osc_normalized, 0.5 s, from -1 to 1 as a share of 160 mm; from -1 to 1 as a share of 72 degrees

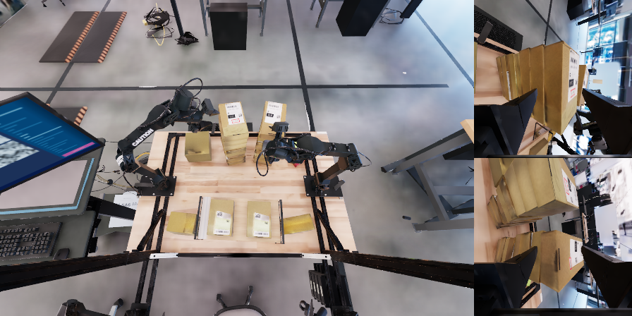R 132 -133 374, 80 33 -50, 56 -11 82, 73. L 225 125 383, 38 -72 -58, 12 -58 80, 72. Camera -302 8 1051, 43 1 -90, 0 -100 -1

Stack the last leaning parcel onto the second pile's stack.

[-0.014, -0.011, 0.009, 0.000, 0.000, -0.001, -0.83, 0.000, 0.000, 0.000, 0.000, 0.000, 0.000, -0.82]
